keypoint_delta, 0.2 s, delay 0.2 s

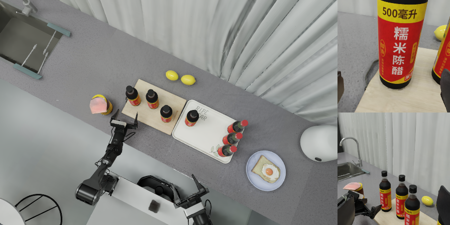R 59 987 -64, -42 0 91, 91 1 42, 80. L -226 1307 276, 21 30 93, 98 1 -22, 99. Camera 1418, 0 98 21, 100 0 0

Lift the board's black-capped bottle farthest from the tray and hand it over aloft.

R501496497506497504499496499 L502485502503489503503490504
